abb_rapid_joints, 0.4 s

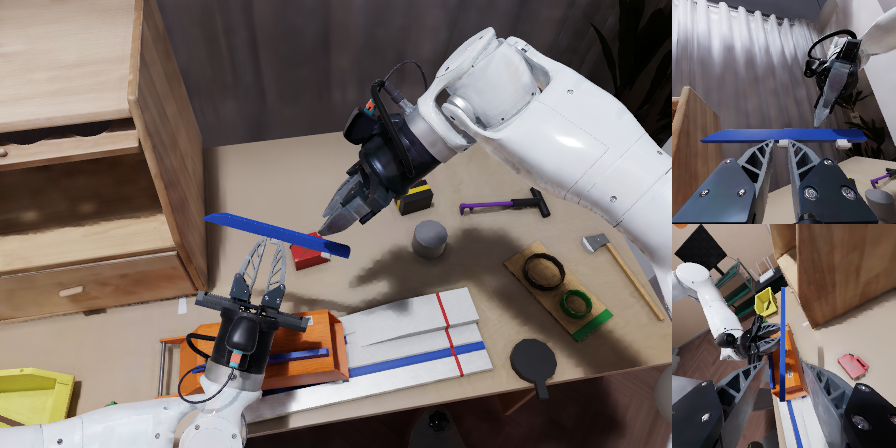R joints -5 -45 6 -78 60 49 69, 446 -58 273, -18 74 -64, 86 -20 -48, 45. L joints 36 -48 22 -107 -17 -28 75, 436 25 235, 85 -38 36, -33 -92 -19, 13. Camera 88 -12 817, 54 -8 -84, -14 -99 0
T_ROB_R: MoveAbsJ [-4.9,-44.6,5.6,-77.7,60.2,49.3,69.0], vmax, fine, tool0;
T_ROB_R: g_MoveTo 45.5;
T_ROB_L: MoveAbsJ [36.0,-48.2,22.1,-106.6,-17.1,-28.1,75.3], vmax, fine, tool0;
T_ROB_L: g_MoveTo 13.4;

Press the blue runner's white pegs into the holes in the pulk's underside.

T_ROB_R: MoveAbsJ [-3.3,-45.2,3.4,-76.3,62.0,48.9,69.4], vmax, fine, tool0;
T_ROB_R: g_MoveTo 44.9;
T_ROB_L: MoveAbsJ [38.8,-48.2,18.9,-105.7,-16.0,-27.8,73.7], vmax, fine, tool0;
T_ROB_L: g_MoveTo 0.0;
